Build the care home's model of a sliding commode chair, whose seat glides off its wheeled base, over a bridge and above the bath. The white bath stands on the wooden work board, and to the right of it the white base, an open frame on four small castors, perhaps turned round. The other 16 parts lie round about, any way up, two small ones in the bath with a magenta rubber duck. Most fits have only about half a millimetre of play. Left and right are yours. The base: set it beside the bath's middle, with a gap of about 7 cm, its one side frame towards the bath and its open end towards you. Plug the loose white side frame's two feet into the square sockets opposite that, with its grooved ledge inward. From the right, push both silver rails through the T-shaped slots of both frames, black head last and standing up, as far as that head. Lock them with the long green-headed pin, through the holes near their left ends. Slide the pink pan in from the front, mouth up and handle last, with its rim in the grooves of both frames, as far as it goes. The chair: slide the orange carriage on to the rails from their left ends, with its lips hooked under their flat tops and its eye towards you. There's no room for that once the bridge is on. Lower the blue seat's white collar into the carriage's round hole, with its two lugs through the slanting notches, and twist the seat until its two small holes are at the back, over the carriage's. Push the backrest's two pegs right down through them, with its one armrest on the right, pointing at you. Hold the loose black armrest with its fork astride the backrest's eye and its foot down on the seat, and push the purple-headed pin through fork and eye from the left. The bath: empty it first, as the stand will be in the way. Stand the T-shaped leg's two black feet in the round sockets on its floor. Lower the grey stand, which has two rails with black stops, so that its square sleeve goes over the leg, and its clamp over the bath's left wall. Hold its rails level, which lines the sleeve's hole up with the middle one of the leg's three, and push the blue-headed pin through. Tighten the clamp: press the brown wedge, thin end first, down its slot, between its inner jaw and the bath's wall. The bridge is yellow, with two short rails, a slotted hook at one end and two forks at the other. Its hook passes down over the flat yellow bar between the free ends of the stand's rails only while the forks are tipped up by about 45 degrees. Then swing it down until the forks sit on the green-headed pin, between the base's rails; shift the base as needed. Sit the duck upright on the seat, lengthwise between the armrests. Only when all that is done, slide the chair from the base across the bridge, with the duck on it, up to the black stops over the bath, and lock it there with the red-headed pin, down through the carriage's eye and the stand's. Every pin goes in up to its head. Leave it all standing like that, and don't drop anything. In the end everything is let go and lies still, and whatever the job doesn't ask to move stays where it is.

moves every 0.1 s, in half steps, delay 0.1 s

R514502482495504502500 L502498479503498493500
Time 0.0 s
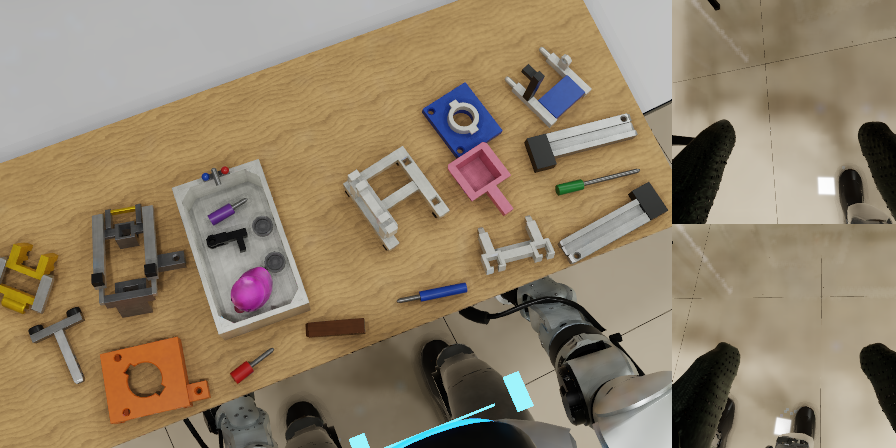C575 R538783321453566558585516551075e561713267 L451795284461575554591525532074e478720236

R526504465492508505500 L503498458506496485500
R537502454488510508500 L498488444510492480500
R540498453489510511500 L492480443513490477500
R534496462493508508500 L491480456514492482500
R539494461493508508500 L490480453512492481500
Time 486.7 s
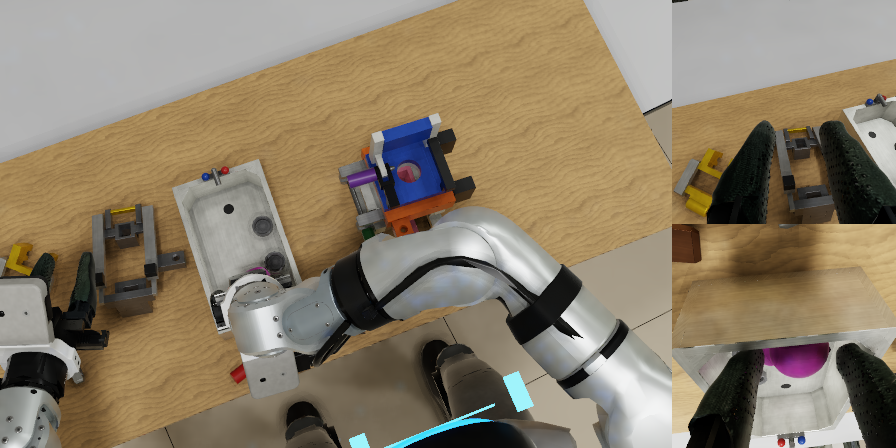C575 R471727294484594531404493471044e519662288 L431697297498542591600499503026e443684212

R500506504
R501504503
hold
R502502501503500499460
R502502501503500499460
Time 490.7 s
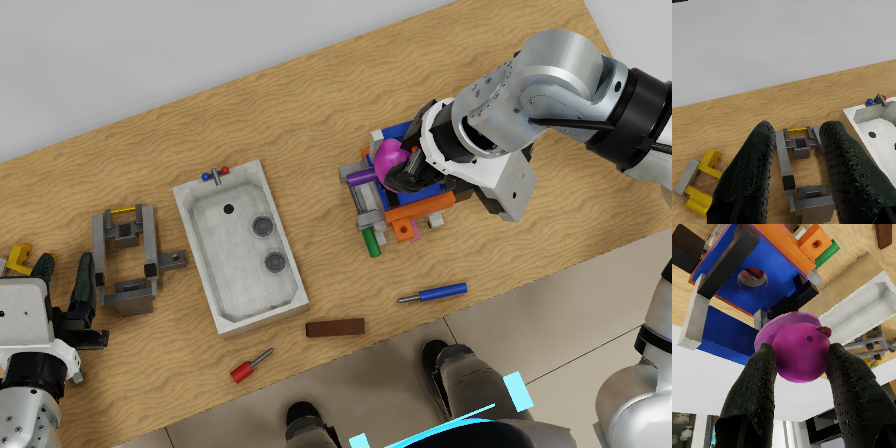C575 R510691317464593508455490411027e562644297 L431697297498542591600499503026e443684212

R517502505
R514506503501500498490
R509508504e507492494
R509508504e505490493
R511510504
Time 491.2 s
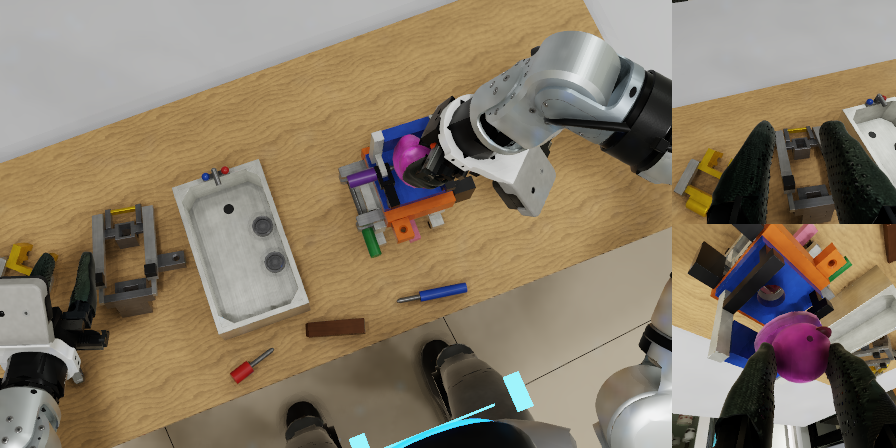C575 R514692318466594509455492411027e564644297 L431697297498542591600499503026e443684212

R511510504501500498490
R504504501
hold
hold
hold
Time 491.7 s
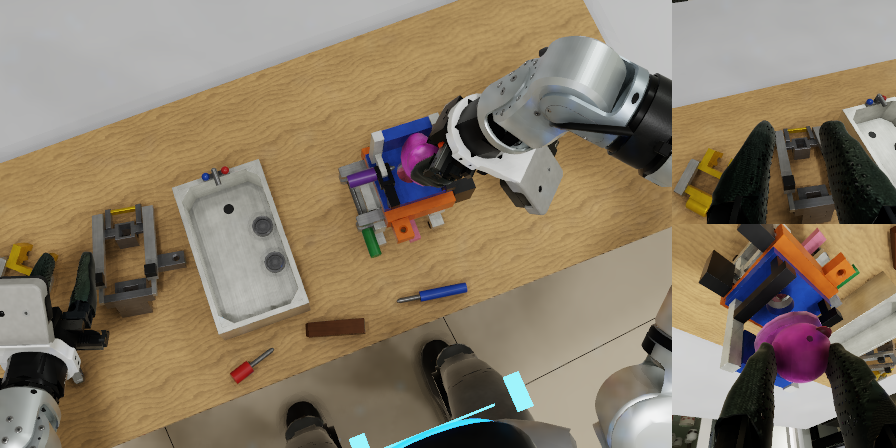C575 R516693319467594510455493411027e566643296 L431697297498542591600499503026e443684212

R497504497
R498506495
R497508492501500503490
R497506490
R497510492
R496514494
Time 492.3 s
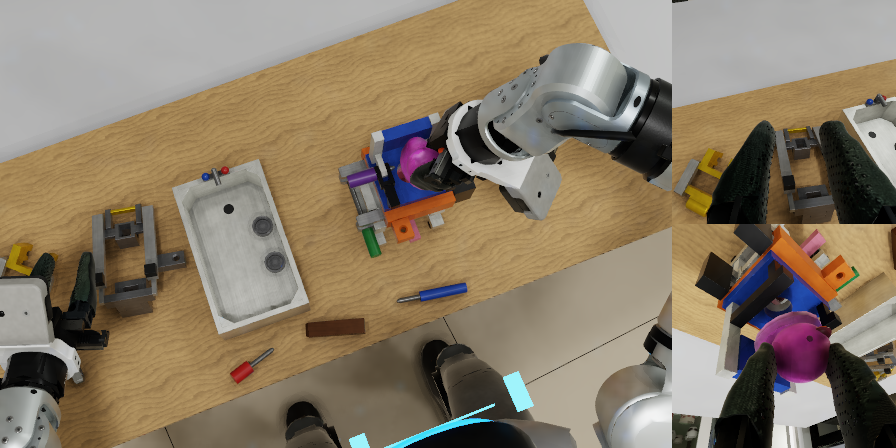C575 R515694318466593510455493411027e567644296 L431697297498542591600499503026e443684212

R497518497
R497518497
R499516497
R498516499
R498510499
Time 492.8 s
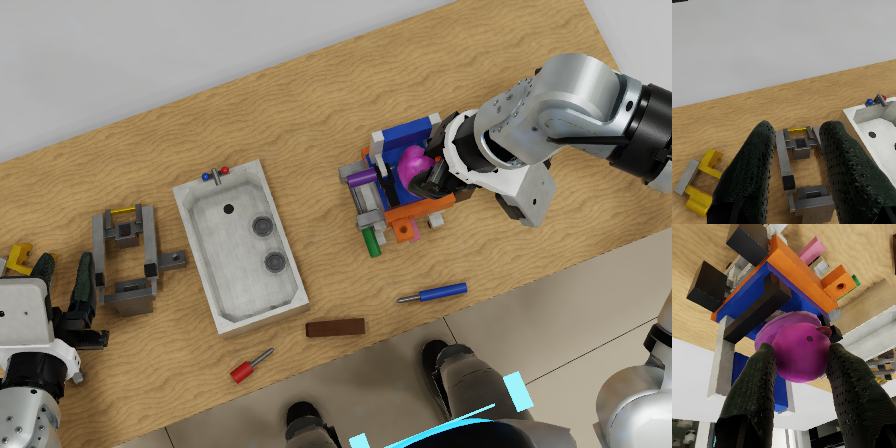C575 R515698317465593510455493411027e567645296 L431697297498542591600499503026e443684212

R498508499
R498510499
R498512499
R499512502
R498506499
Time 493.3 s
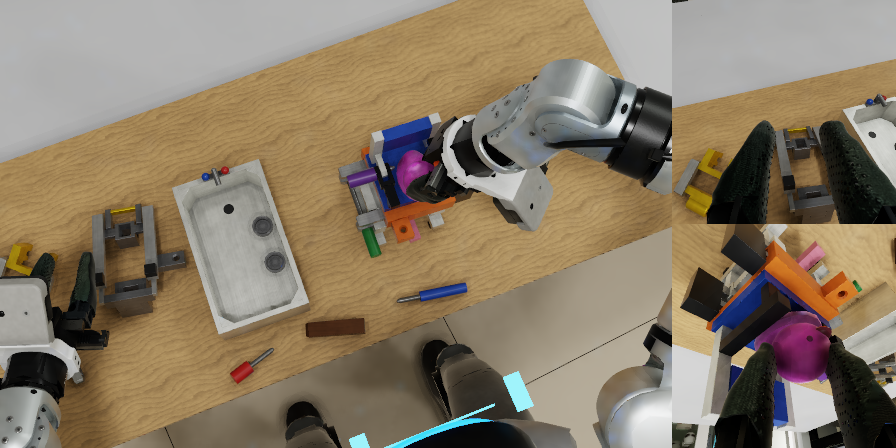C575 R515701317465593509455492411027e568646297 L431697297498542591600499503026e443684212

hold
hold
hold
hold
R498500499500500500524 L500500500500500500507
R498500499500500500524 L500500500500500500507
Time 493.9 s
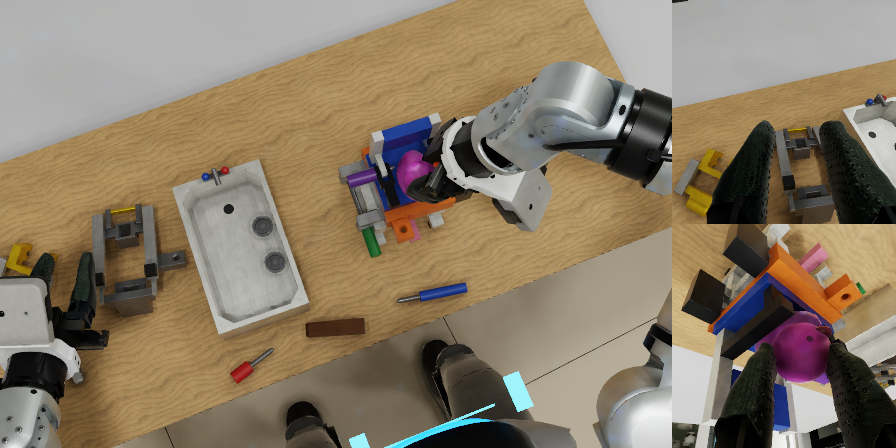C575 R515701317465593510455493411029e568646297 L431697297498542591600499503027e443684212

R498500499500500500519 L500500500500500500505
hold
hold
hold
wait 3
R505492498
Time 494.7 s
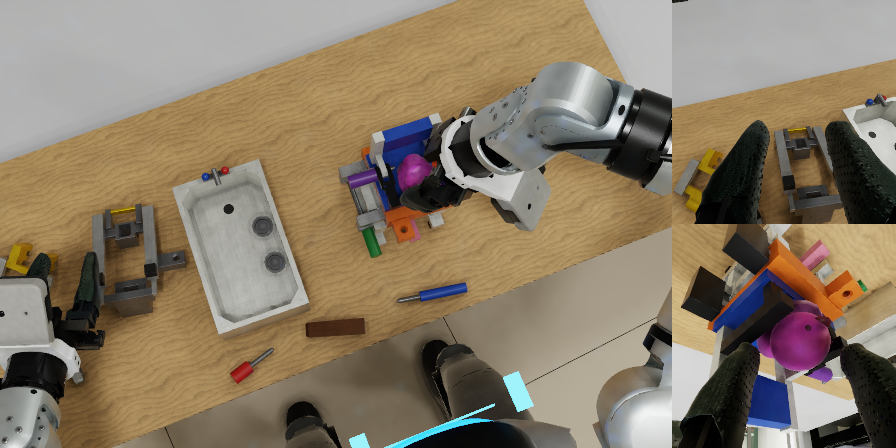C575 R515701318465593511455493411049e568646297 L431697297498542591600499503033e443684212

R507484498
R509476499
R507472503
R507470503
R507470503
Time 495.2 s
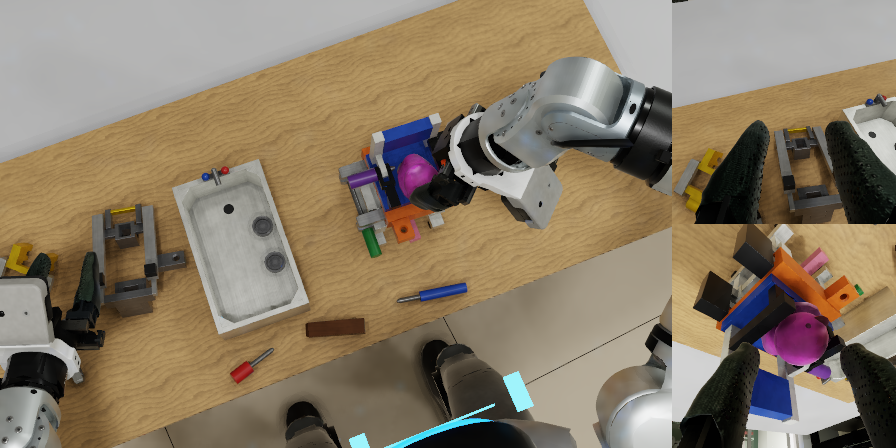C575 R517698317467594510455494411050e568645296 L431697297498542591600499503033e443684212

R503478503 L484492498498498499500
R500488504 L468484498498496499500
R498492506 L466494517488484498500
R496492505 L472510534477472498500
R498494506 L491544539461478496500
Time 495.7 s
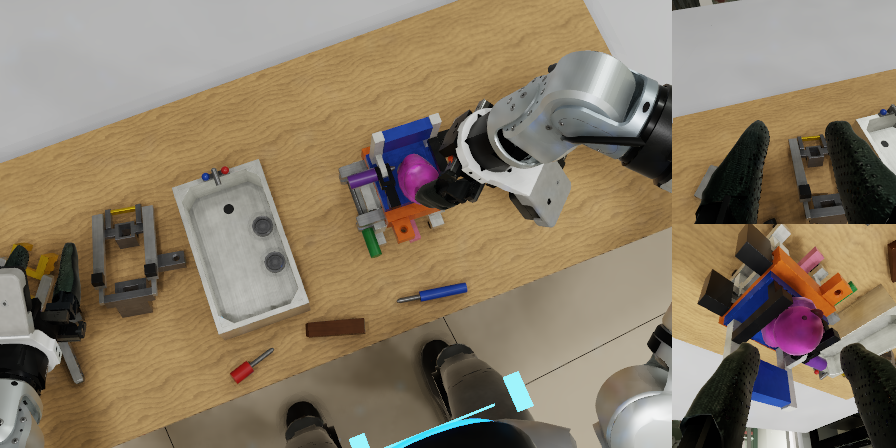C575 R518696317467594509455493411050e569644295 L427693300492543590600501508033e442681216

R496494505 L497566535451488498500
R496494505 L503588520446504500500
R496494505 L503592508447516503500
R498494506 L502578494455526506500
R498494506 L503562493461530506500
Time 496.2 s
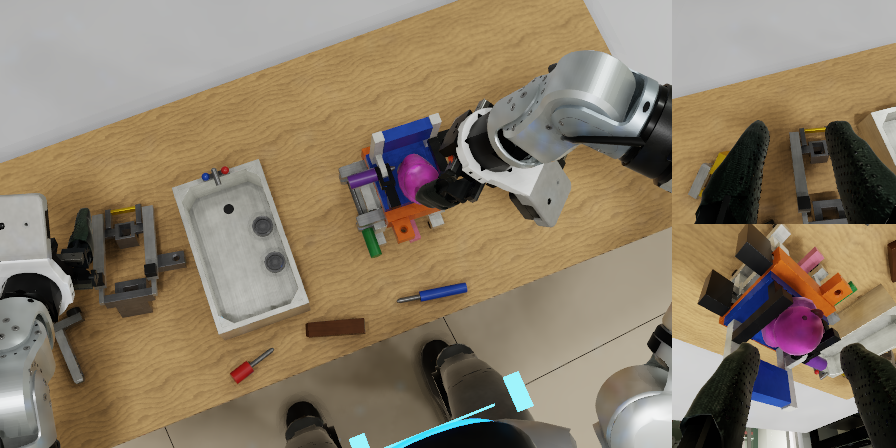C575 R518696317467594509455493411050e569644295 L428701308493566575600505505033e440677232

R498494506 L504552491467534508500
R496494505 L503546493471536508500
R496494505 L502540490473538509500
R498494506 L500534489475540510500
R498494506 L497530486475540510500
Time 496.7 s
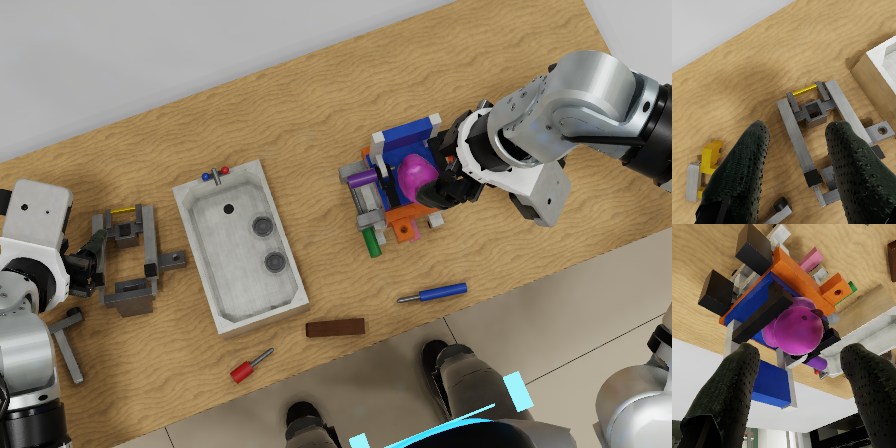C575 R518696317467594509455493411050e569644295 L430710306508581559597507477033e440674238

R498494506 L495528485476540512500
R496494505 L492526482477540515500
R496494505 L492522482477540515500
R496494505 L490518481477540515500
R498494506 L486516480478538517500
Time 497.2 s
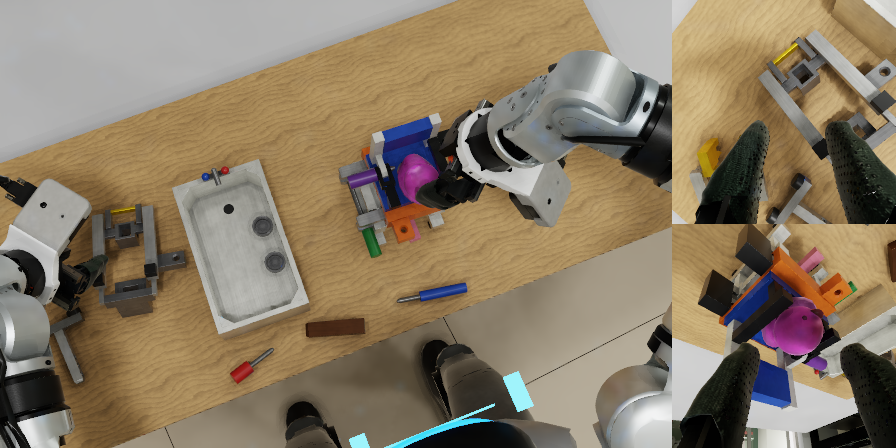C575 R518696317467594509455493411050e569644295 L429716302517590540585508447033e442673244

R498494506e498490495 L485512477478538517500
R496494505e498490495 L483510476478538519500
R500498504 L482506476479538522500
R502502501 L480504475479538522500
R499500502 L478500474478536524500
